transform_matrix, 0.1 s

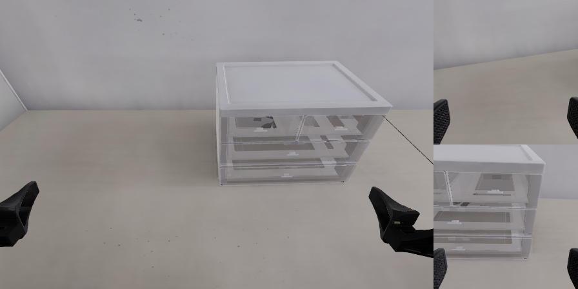R 180 -298 200, 97 -1 -23, 0 -100 4, 99. L 183 310 213, 98 7 -18, 4 -99 -17, 99. Camera -2 -14 458, 75 0 -66, 0 -100 0
right matrix: 0.231 0.005 0.973 0.180 0.041 -0.999 -0.005 -0.298 0.972 0.041 -0.231 0.200; gripper: 0.099
left matrix: 0.191 0.036 0.981 0.183 -0.156 -0.985 0.067 0.310 0.969 -0.166 -0.183 0.213; gripper: 0.099

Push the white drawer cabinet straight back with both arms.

right matrix: 0.230 -0.004 0.973 0.184 0.039 -0.999 -0.013 -0.300 0.972 0.042 -0.229 0.202
left matrix: 0.192 -0.001 0.981 0.188 -0.157 -0.987 0.029 0.303 0.969 -0.159 -0.190 0.215
